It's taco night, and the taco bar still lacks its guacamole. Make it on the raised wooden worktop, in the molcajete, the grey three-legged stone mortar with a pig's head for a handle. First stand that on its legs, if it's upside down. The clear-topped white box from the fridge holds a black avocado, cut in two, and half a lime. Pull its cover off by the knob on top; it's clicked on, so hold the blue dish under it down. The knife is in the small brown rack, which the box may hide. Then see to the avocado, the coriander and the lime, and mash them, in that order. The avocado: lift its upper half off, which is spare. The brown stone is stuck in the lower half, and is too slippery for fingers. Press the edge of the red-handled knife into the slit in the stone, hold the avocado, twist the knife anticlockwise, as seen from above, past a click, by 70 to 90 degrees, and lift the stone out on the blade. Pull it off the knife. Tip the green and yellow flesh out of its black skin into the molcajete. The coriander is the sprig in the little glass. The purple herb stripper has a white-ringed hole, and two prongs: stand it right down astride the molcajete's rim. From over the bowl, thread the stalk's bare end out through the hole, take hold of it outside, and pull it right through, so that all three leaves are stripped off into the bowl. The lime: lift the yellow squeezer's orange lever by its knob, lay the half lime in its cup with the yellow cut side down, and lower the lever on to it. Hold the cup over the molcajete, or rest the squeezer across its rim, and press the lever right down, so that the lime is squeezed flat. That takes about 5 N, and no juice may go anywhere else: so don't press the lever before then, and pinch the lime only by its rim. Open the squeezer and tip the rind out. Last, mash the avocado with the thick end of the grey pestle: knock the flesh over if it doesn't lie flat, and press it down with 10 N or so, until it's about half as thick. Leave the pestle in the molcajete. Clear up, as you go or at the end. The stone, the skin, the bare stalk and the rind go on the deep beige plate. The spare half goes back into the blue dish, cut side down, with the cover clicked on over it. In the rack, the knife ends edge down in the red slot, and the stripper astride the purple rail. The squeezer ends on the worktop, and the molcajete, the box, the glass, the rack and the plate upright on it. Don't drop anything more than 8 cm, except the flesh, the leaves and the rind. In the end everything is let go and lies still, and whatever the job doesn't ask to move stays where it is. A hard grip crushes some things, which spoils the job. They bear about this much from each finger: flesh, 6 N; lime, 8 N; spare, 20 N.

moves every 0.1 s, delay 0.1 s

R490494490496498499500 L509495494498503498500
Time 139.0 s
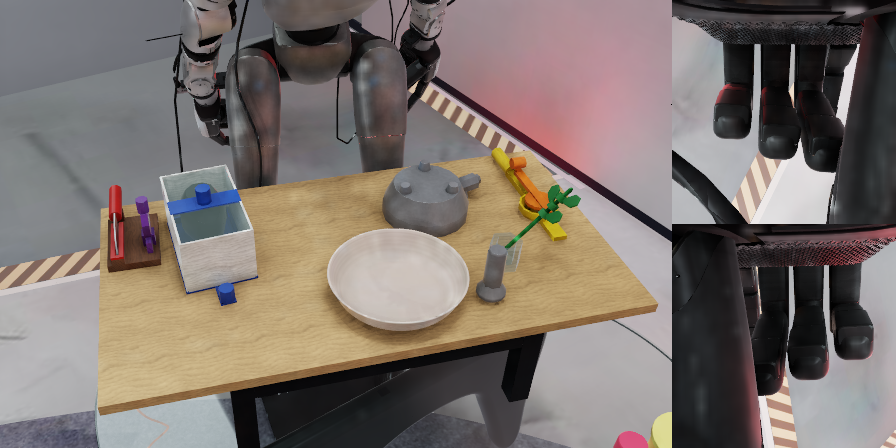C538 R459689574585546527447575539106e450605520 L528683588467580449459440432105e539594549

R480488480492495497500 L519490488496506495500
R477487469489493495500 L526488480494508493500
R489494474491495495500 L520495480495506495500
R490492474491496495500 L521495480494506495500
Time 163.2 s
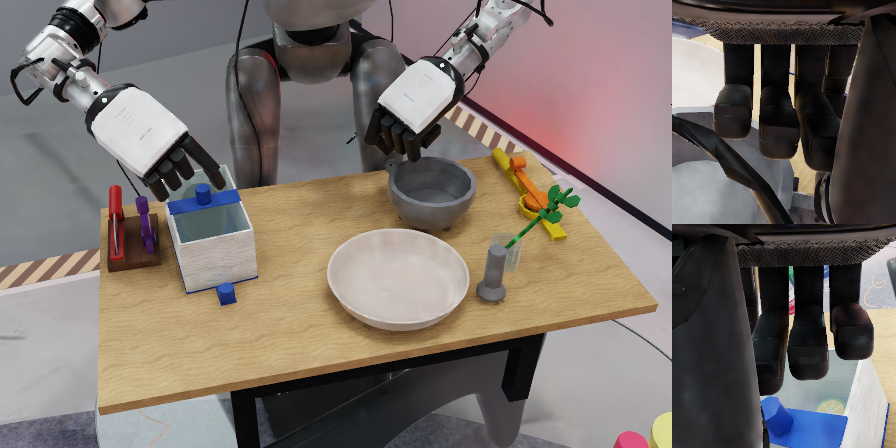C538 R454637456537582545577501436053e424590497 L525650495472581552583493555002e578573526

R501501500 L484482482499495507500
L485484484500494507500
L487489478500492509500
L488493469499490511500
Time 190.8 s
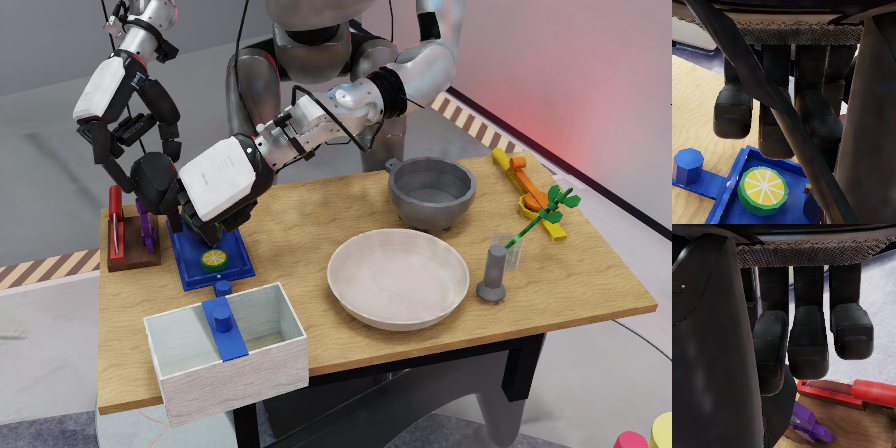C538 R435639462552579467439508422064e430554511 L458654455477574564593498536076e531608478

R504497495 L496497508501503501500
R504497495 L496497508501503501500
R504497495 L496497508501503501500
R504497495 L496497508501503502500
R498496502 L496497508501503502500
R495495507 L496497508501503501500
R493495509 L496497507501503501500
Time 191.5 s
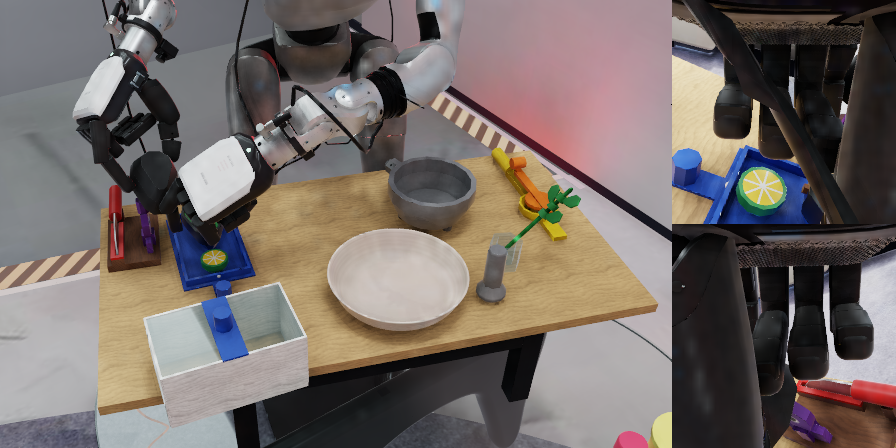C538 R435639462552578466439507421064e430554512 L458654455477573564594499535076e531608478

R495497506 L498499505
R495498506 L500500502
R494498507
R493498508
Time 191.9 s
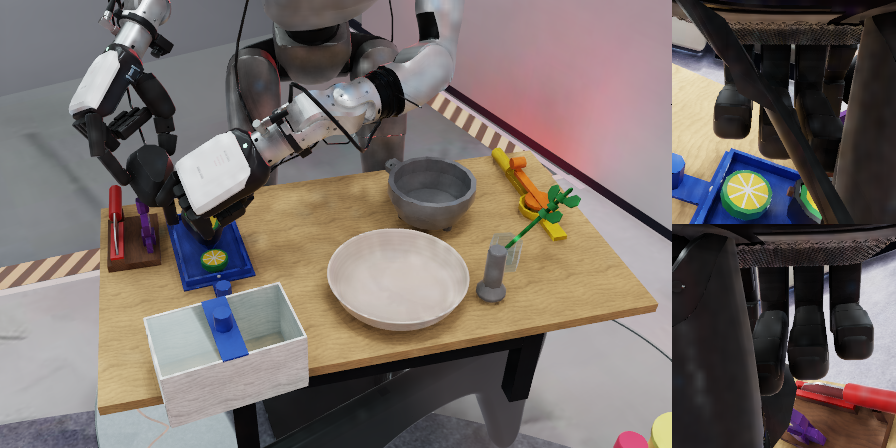C538 R433637465554577466439507421064e432554513 L456653457478573565595500532076e531608478

R492499508 L502502498
R492500509 L503503496
R491500509 L503503496
R491501509 L503503495
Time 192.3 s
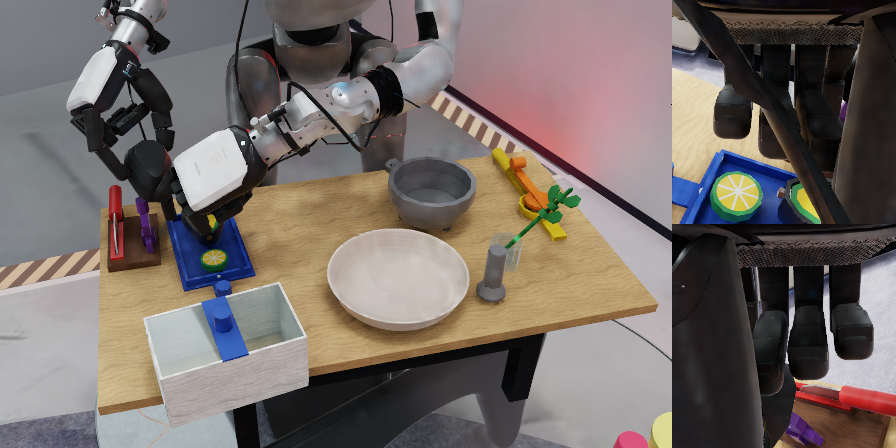C538 R432637466555576465440506420064e432554514 L456653458478572566595501531076e530608478

R491502508502502502490 L503503495
R490503508503502503490 L503503495
R490504508503502503490 L503502495
R489504508503503503490 L502501496
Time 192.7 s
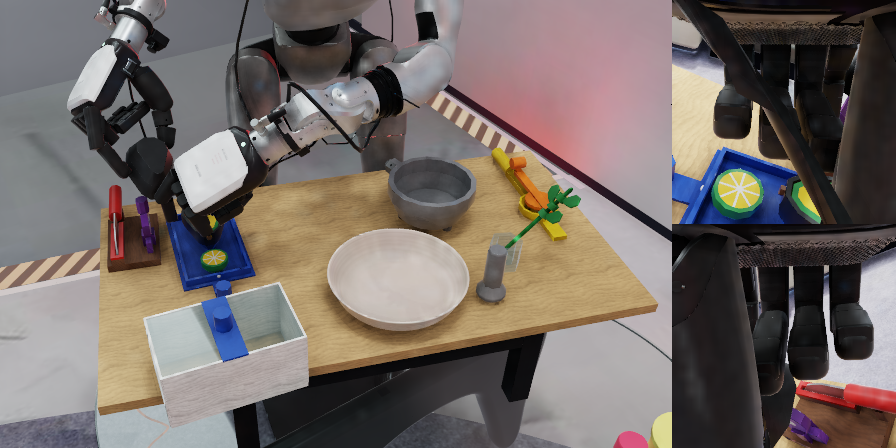C538 R433636466557574464441506419064e432554514 L456653458478572566595500532076e530608478

R489504507503503503490 L501501497
R489504507503503503490 L501500497
R491503506502502503490 L501500498
R493502505502502502490
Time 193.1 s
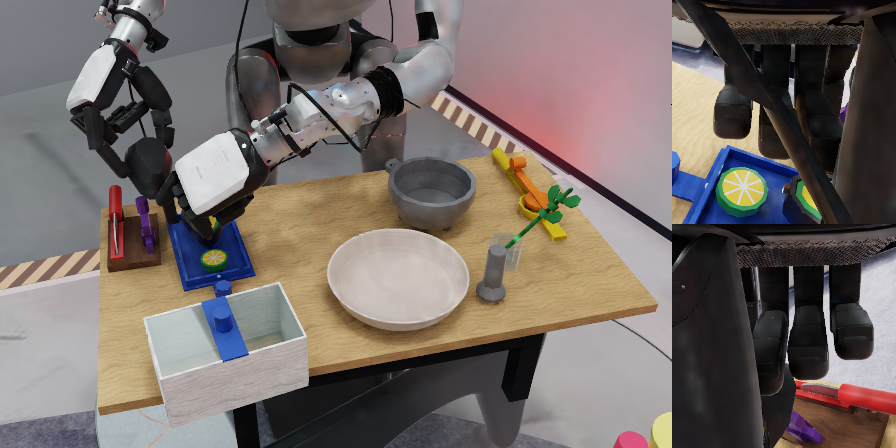C538 R432637467555576465441507420064e432554514 L456653458478572566595499532076e530608478

R495501503
R498500501
hold
hold
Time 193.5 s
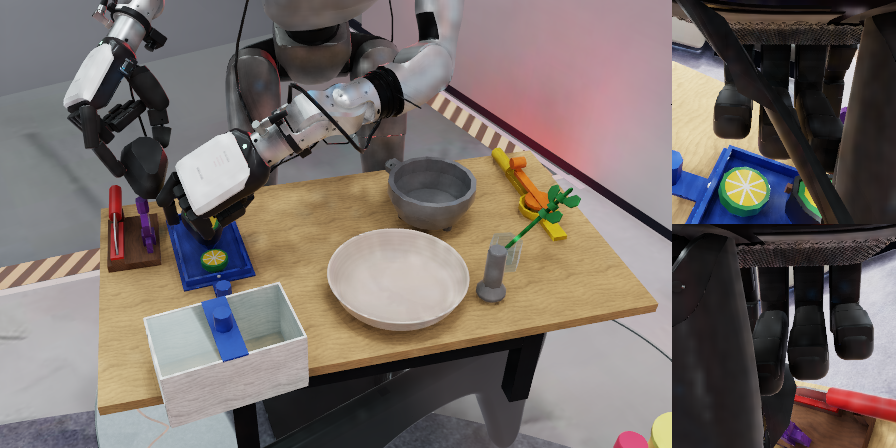C538 R431637468554577465439507421064e432554514 L457653457478572565595499532076e530608478

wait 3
L499506501
L499513502
L499518503
L499517506
L498514506
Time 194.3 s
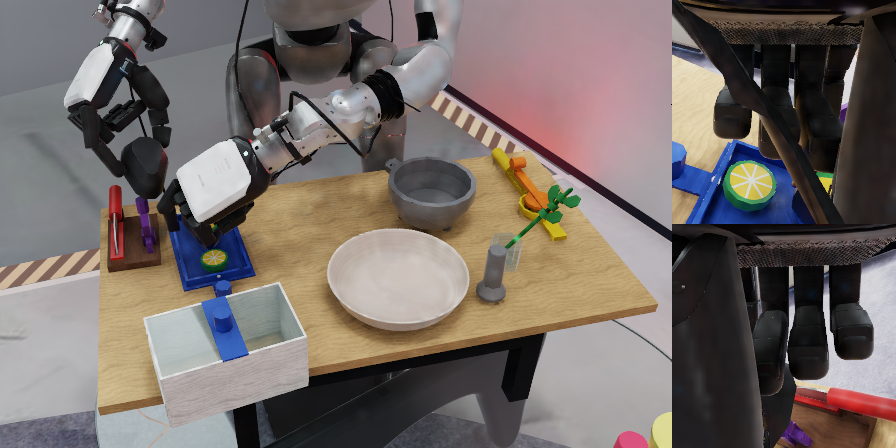C538 R431637468554577465439507421064e432553514 L456657457477573565594500533075e530608478

L499509505
L499508505
L499508505
L499510505
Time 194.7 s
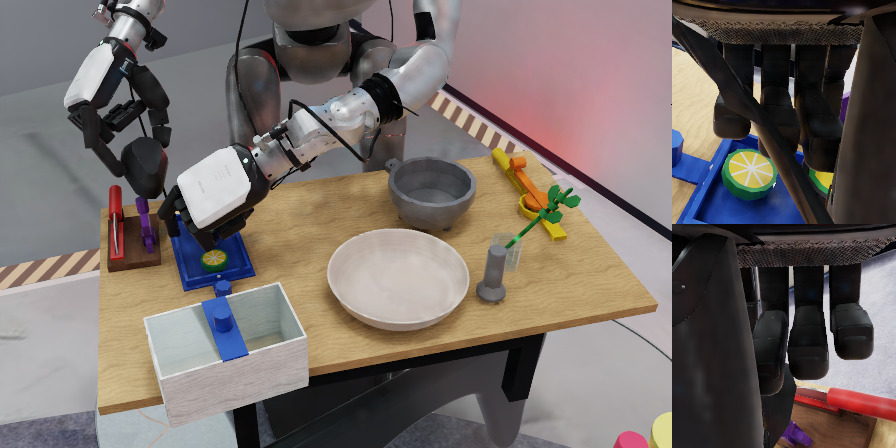C538 R431637468554577465439507421064e432553514 L456660458477573565594500533075e529608479

L499511505
L499509505
L499506504500501500492
L499503504500501500492
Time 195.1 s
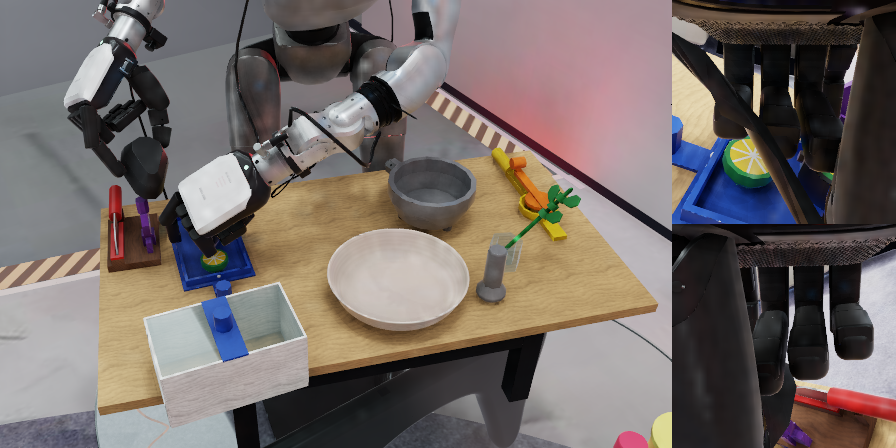C538 R431637468554577465439507421064e432553514 L456663458477573565594500533072e528608479

L499501504500501500484
L499501504500501500484
L499501503500501500484
L500501502500501500490
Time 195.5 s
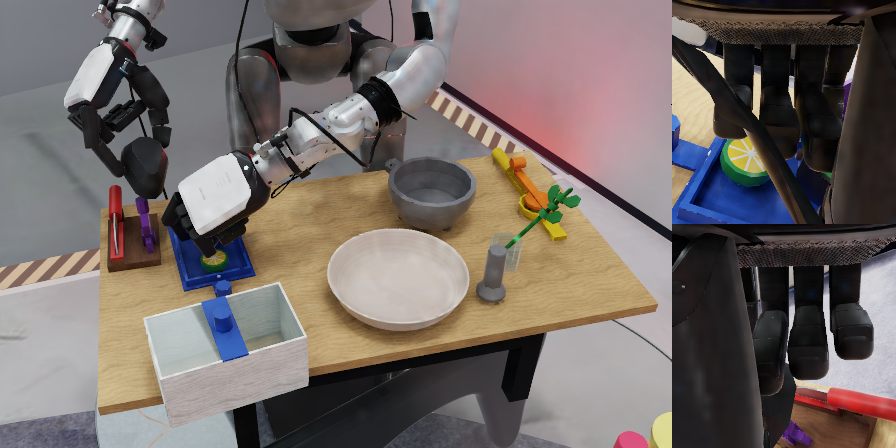C538 R431637468554577465439507421064e432553514 L456663459477573564594500533047e528608479

hold
hold
hold
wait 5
L500500501501500499492
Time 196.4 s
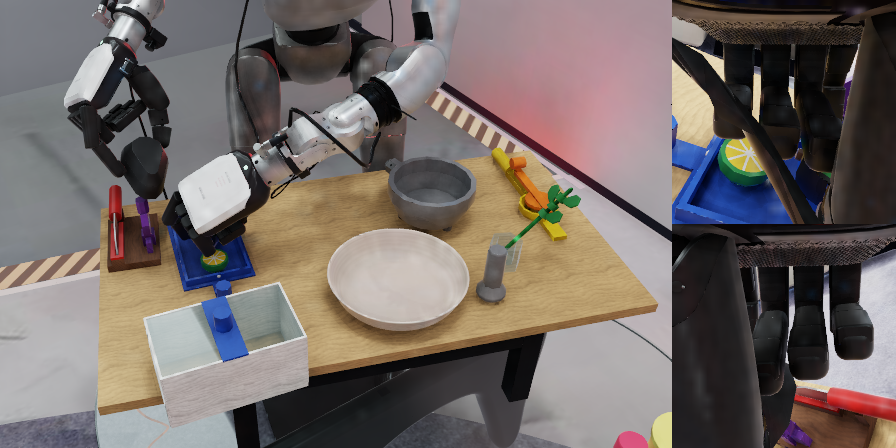C538 R431637468554577465439507421064e432553514 L456663459477573564595501532045e528608479

L500500501501500499492
L500500500501500500492
hold
hold
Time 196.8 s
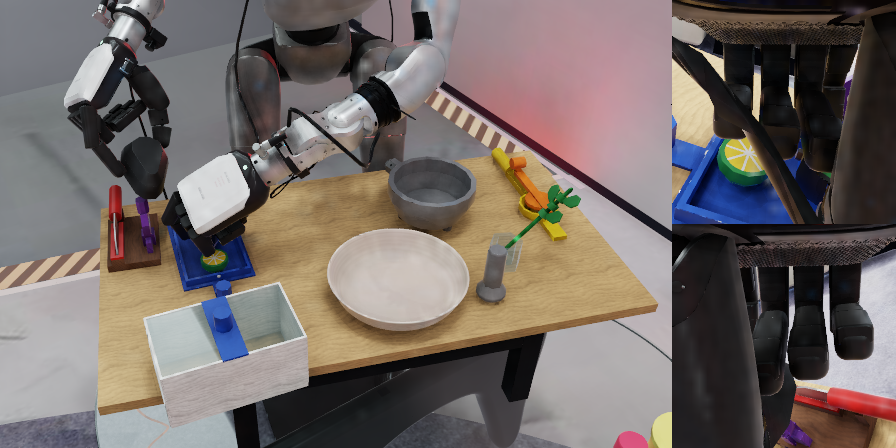C538 R431637468554577465439507421064e432553514 L456663459478573565595500532045e528608479

hold
hold
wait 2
R506501500 L505487500500498501490
R513502499 L510474500500497501490
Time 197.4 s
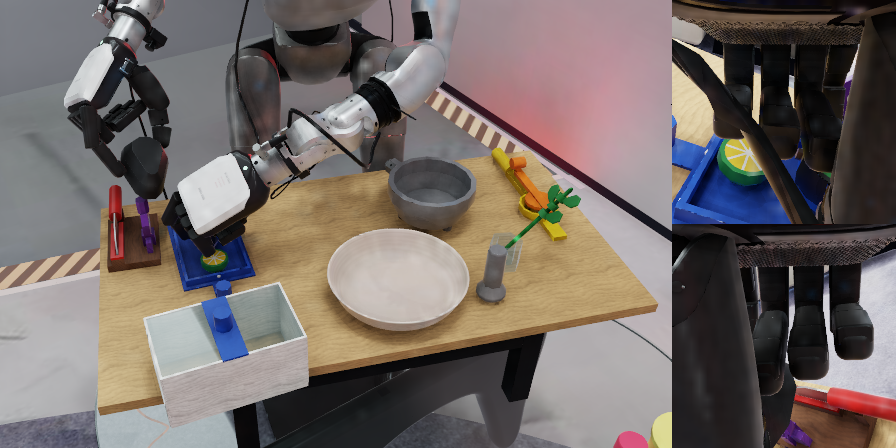C538 R431637468554577465439507421064e433553514 L457663459478572565595499533045e531610481

R518503500 L522471503499491506490
R520503500 L526472505498486512490
R515502500 L519477504497489512490
R516502499 L521481500495487510490
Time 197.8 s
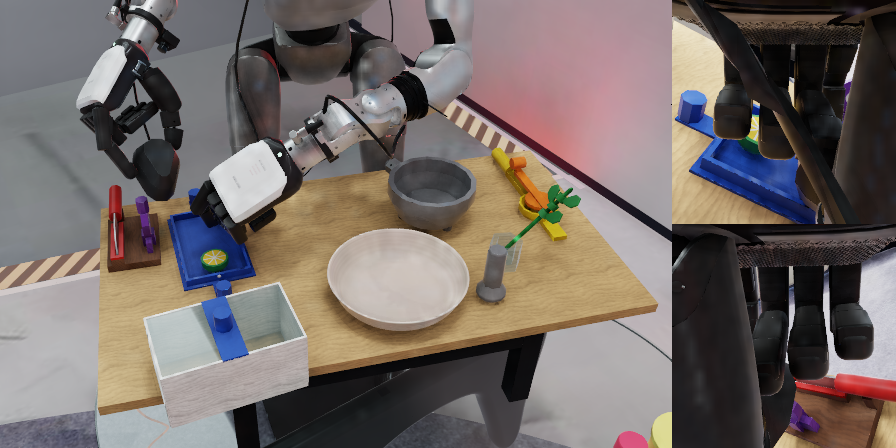C538 R436638468554577465439507421064e433554515 L467658464466569564589502545045e542614490

R517502499 L523482502496484511490
R514502499 L520486502496487508490
R515503499 L520485500496485507490
R517504499 L523487502497482507490
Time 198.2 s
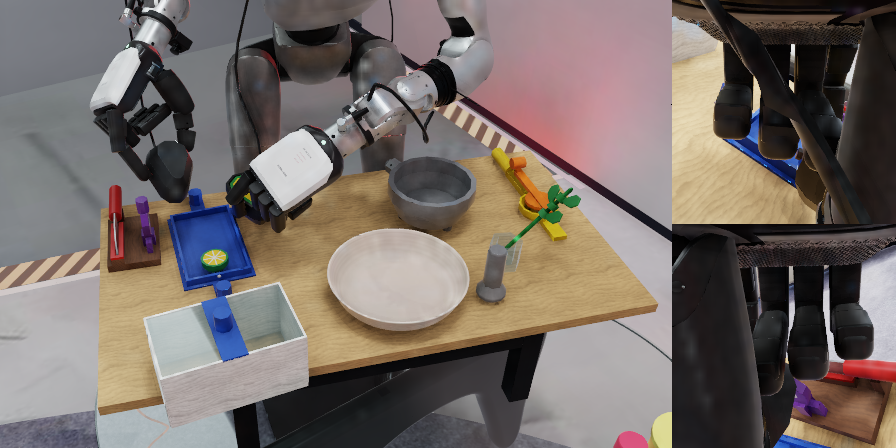C538 R440639468553577465438507422064e434555517 L475656466450565557580509559045e551615504

R520507498 L531491506499478505490
R519511499 L530492505498477502490
R515514499 L524492504497477499490
R511517500 L522494504498478496490
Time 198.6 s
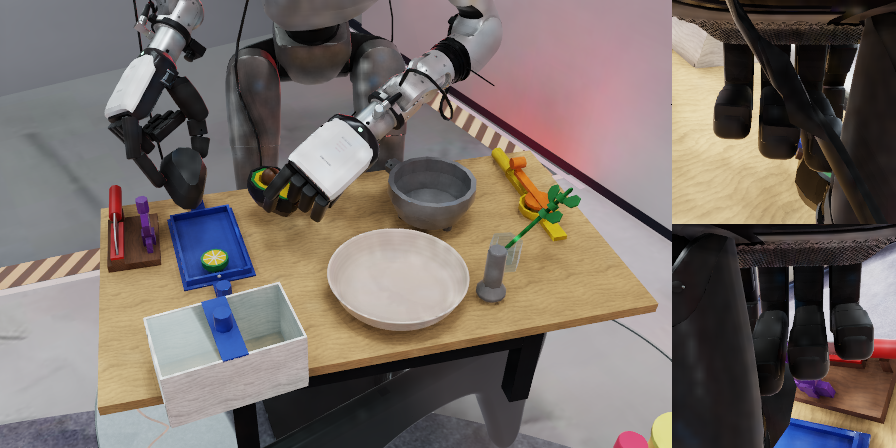C538 R445642468554577465438507422064e434560519 L486657472436562544561507579045e554612520

R509518500 L519498504498479492490
R507519501 L516500505498479491490
R506519501501498501490 L511504505497482490490
R506518501 L507508505497487491490
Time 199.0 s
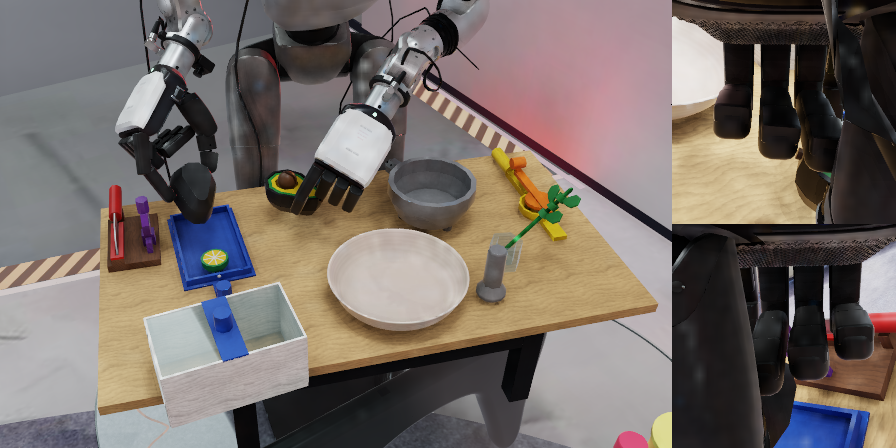C538 R447648467554577465438507422064e433566521 L492658475433568531541500591044e551609531

R505512501 L502504501496493494490
R506511501 L499505503497498497490
R506510500 L496504503
R506511499 L494504504
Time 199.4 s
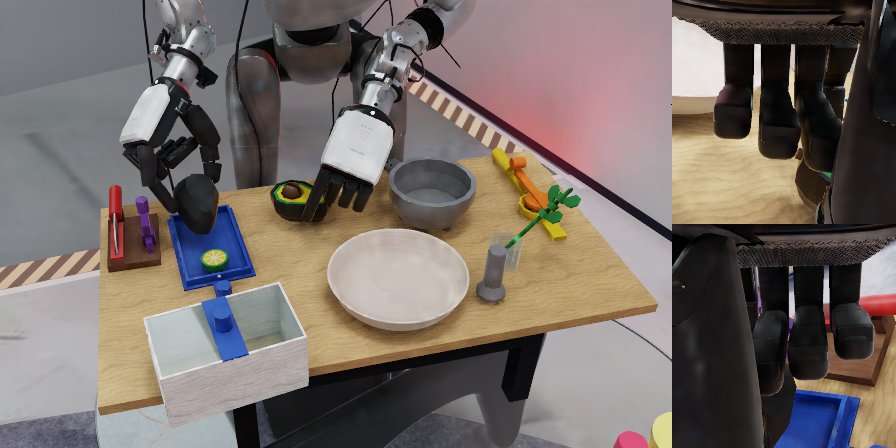C538 R448653468553577466439507421064e433571521 L494661474435573522532499595044e547608535

R505507500 L493502505
R505506499 L493499504
R506505499 L493498503
R506507498 L494499503
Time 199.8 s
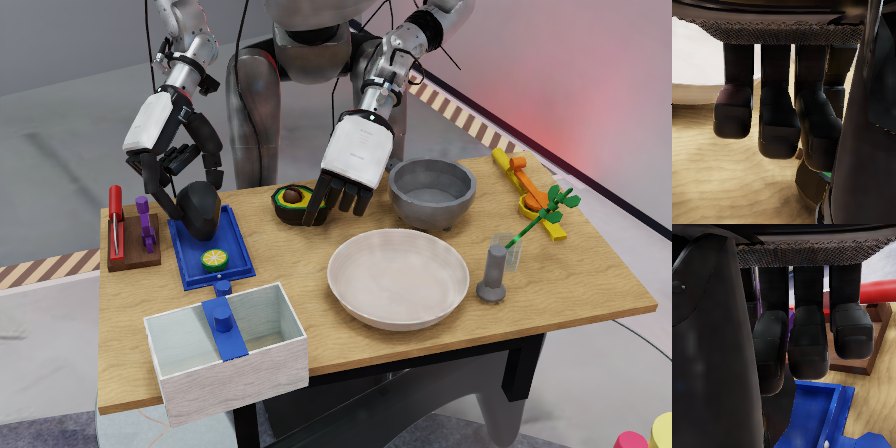C538 R448656468553578466439508421064e433574522 L494663475436573522532499595044e547608535

R506507499 L494500504
R506506499 L494500504
R505503499 L495500505
R505500498 L495500506
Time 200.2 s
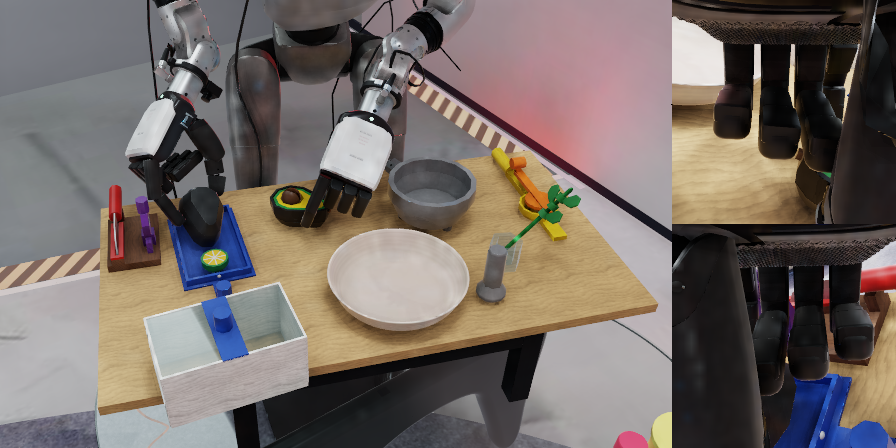C538 R448659468553578466439508421064e433577522 L494664474435573521532501595044e547608534

R505499497 L496500506
R505498497 L496500506
R505498497 L496500506
R505498497e504501503 L496500506
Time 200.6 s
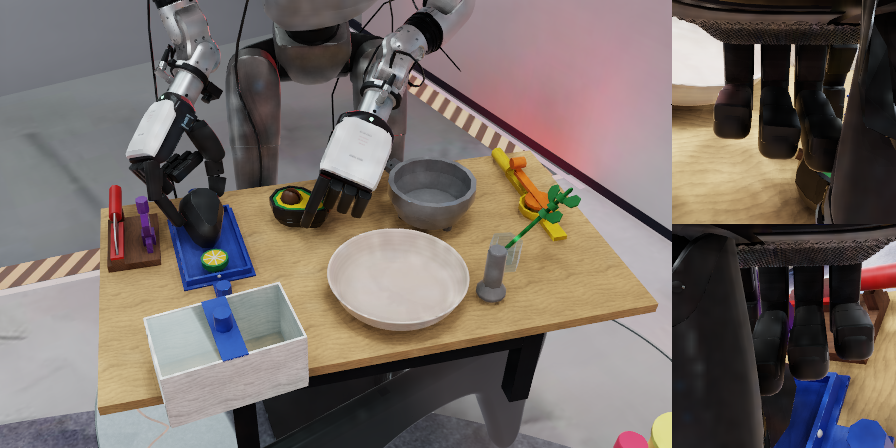C538 R449659468553578466439507421064e434577522 L494664474435573521532501595044e547608534

R504499498e504501504 L496500506
R502499498 L497500504
L498500504
L499500503
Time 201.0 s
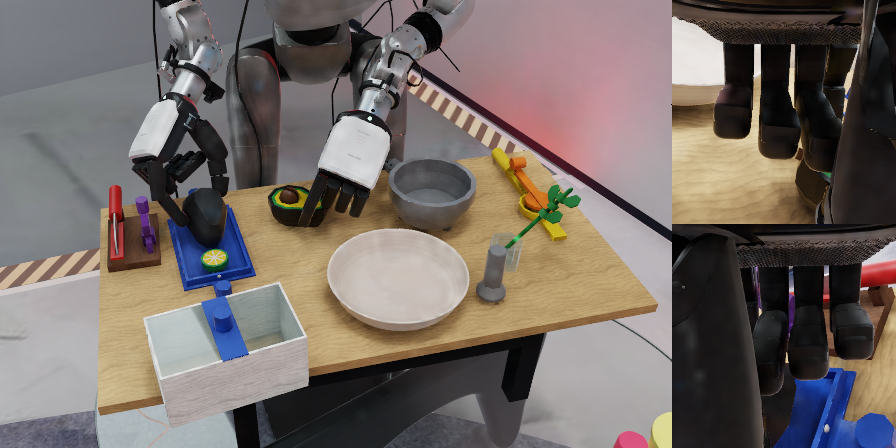C538 R450658468554577466439507421064e435577523 L493663474435573521533502595044e547608534

L499500502
hold
hold
hold
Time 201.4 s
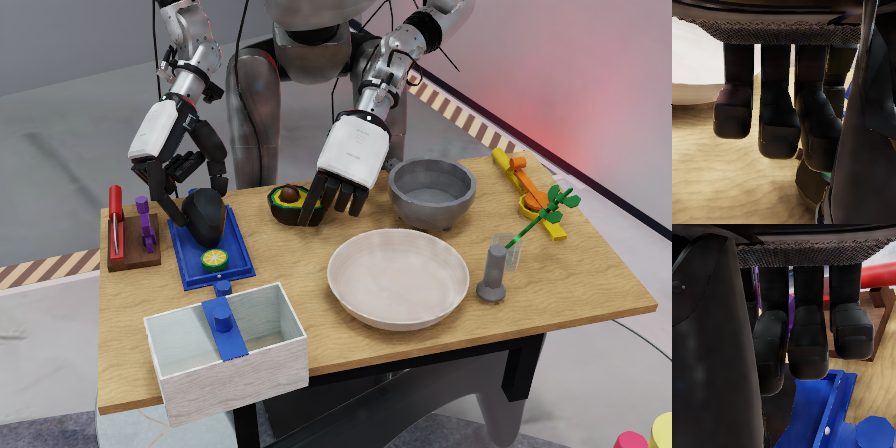C538 R450658468554577466439507421064e434578523 L493664475435573522533502594044e547608534

R500505500
R500509500
R499509501
R499509504
R500509504
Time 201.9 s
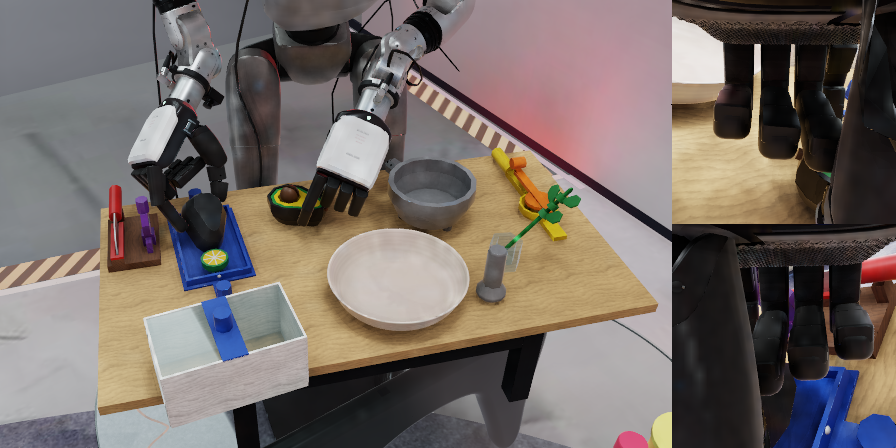C538 R449660467554577466440506420064e435580523 L493664475435573522533501594044e547608534

R500511503
R499510505
R498511506
R499512506
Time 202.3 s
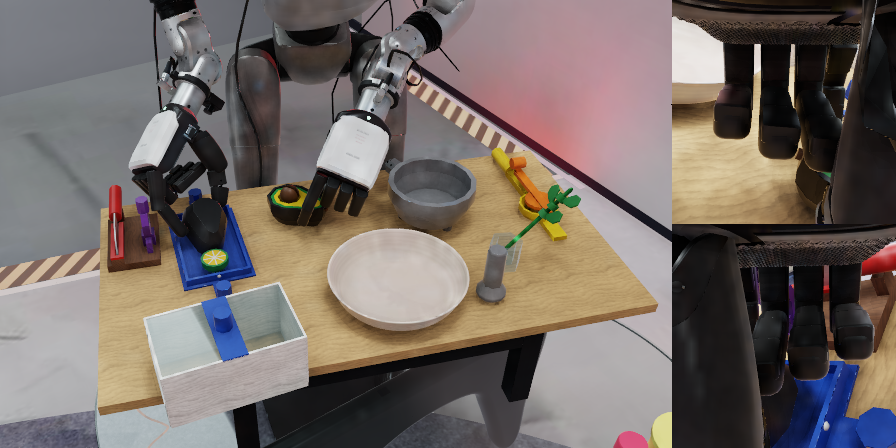C538 R449662466554576464439505421064e435582522 L493664475435573522533501594044e547608534

R499510506502501500520
R500507506502501500520
R500504505502500500512
R500503504502500500505
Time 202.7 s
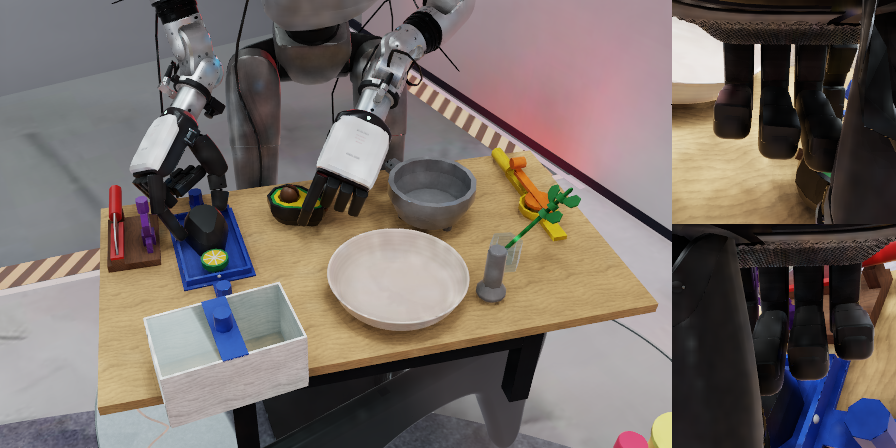C538 R449664467554576464439506421066e435583523 L493664475435573522533501594044e547608534

R500503504
R500503504
R500503503
R500502503
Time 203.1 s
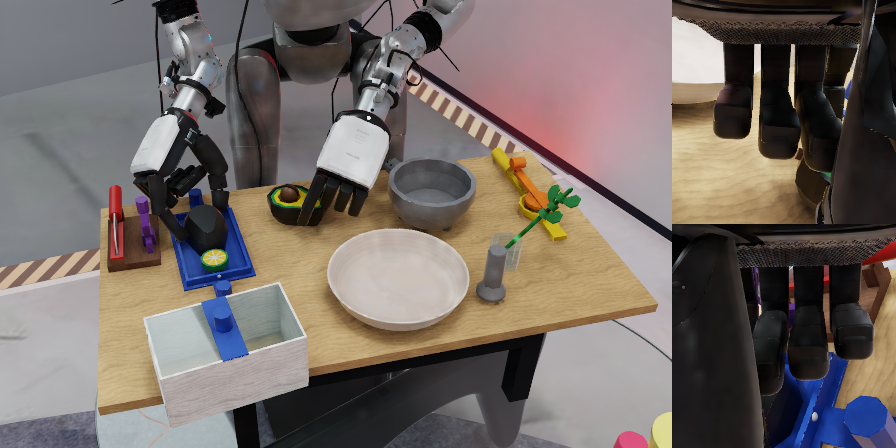C538 R449664467554576464439506421067e435583523 L493664475435573522533501594044e547608534

R499502502
hold
hold
hold
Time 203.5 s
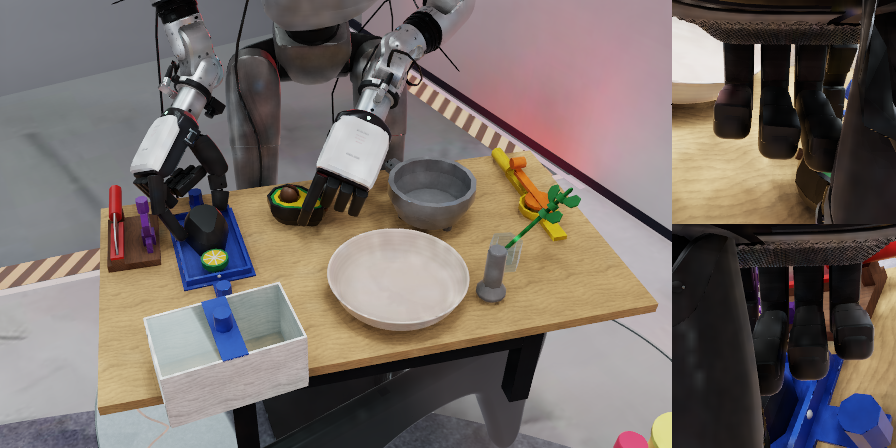C538 R449665468553577465439507421067e435583523 L493664475435573522533501594044e547608534

hold
R501485500
R501470500
R488464503499505500500
R474466503497510500500
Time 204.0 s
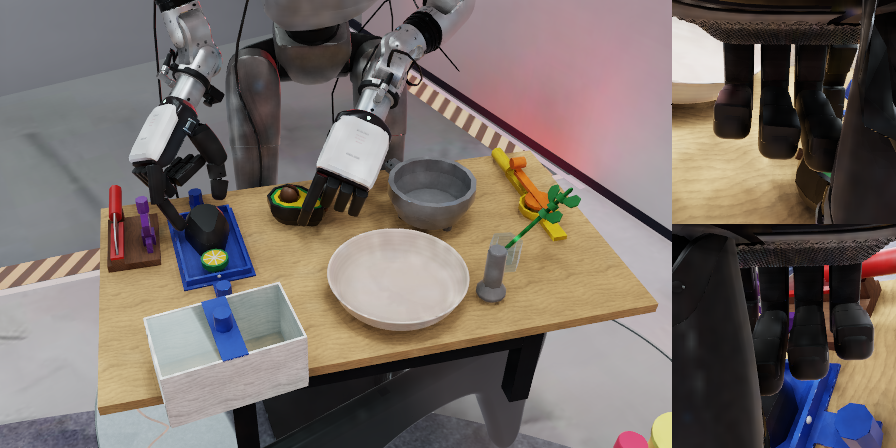C538 R449660470553578467438509422067e435578523 L493664475435573522533501594044e547608534

R464477506497514501500
R461484507497515501500
R458491509497516501500
R455493512498516502500
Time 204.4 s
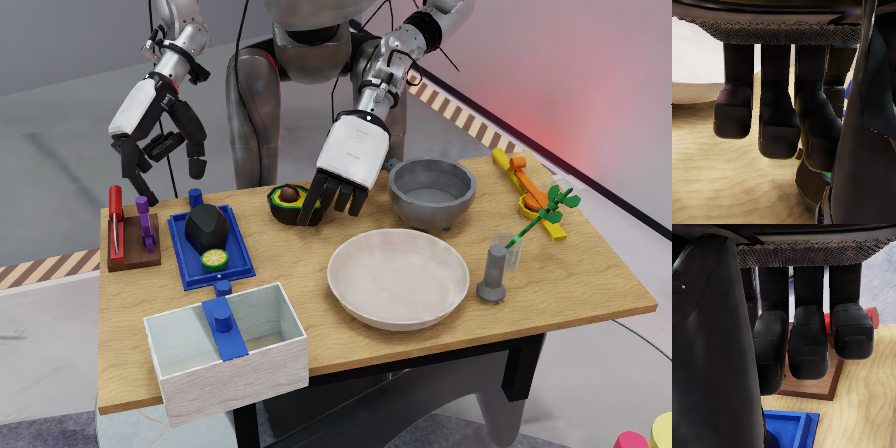C538 R438653473548578459428508431067e435569524 L493664475435573522533501594044e547608534

R455494513499517502500
R456494513500516502500
R455495513500517502492
R454495514500517503492
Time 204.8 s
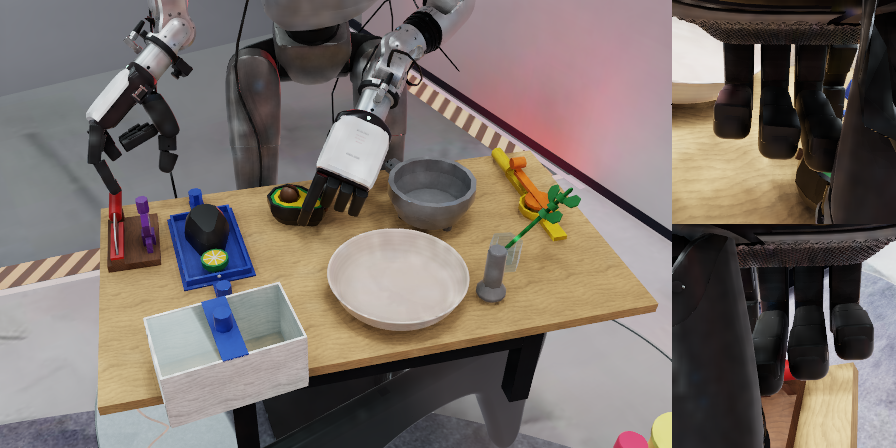C538 R424652478539578450416508447067e436567524 L493664475435573522533501594044e547608534

R456495513500516503484
R455494512500517503484
R453494512500519504486
R459494510501516504495
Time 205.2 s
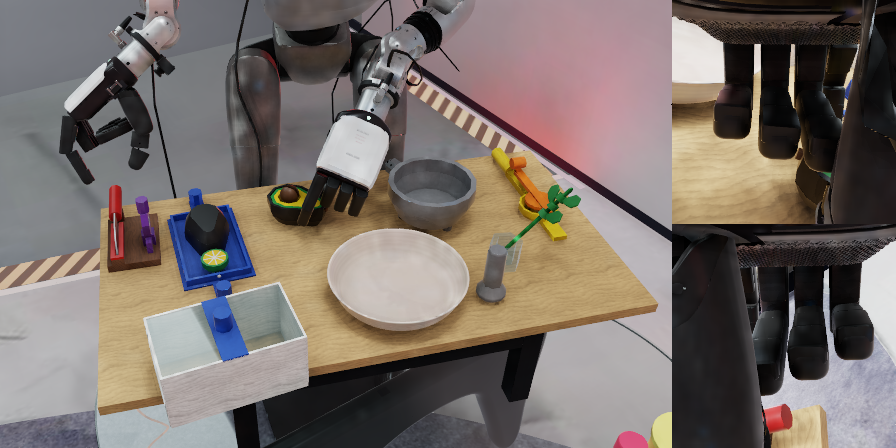C538 R411651481528578444407507464049e436567524 L493664475435573522533501594044e547608534

R465497502502517505500
R470498493502519505500
R489499483501513505500
R508500477501505504500
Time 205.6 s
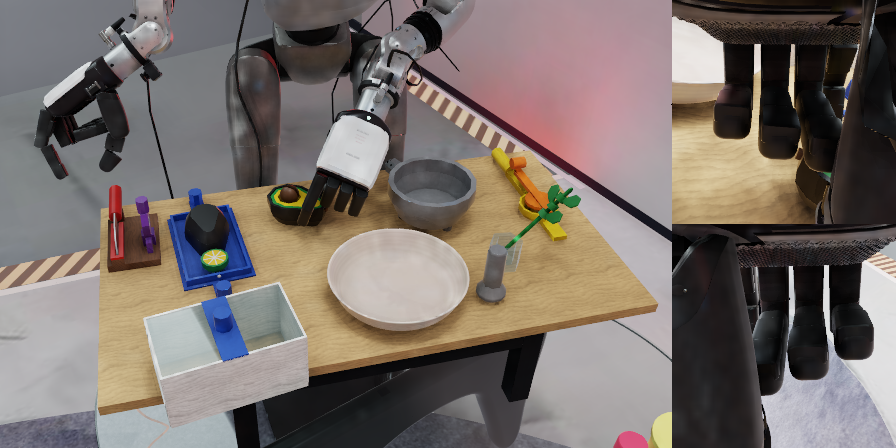C538 R404651481515580441402505481046e435568523 L493664475435573522533501594044e547608534

R519501475501499504500
R515500482501499503500e498510499
R513501487501499503500e500510501
R511500488500498503500
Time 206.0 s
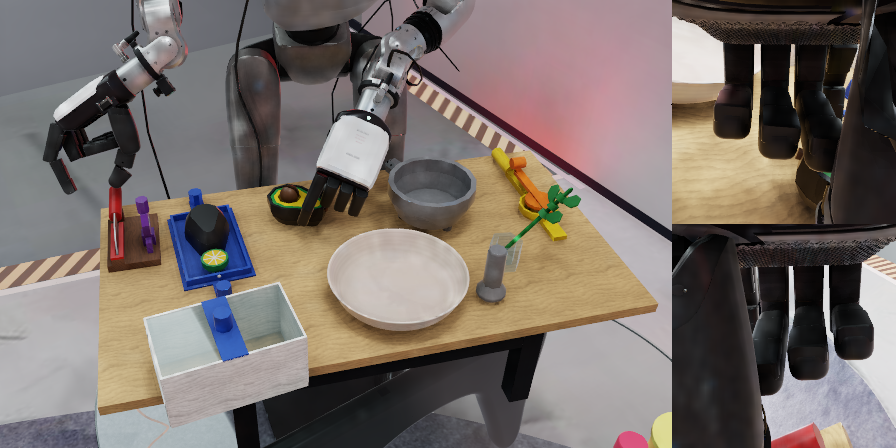C538 R410653473513580442402503482046e432571521 L493664475435573522533501594044e547608534

R510499487500496504500
R510499490500496503500
R508499491500497503500
R506498492499498502500
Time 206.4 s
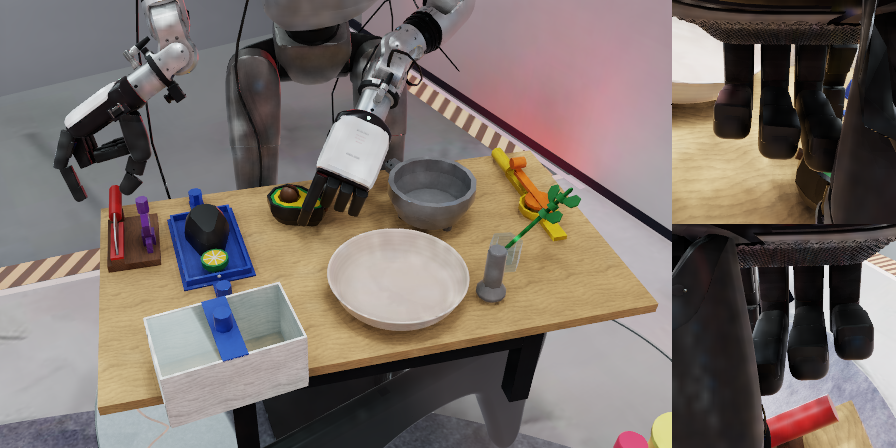C538 R414654470514581443402502479046e432574520 L493664475435573522533501594044e547608534

R504498492
R504498493
R505498492499498502500
R505498493499498502500
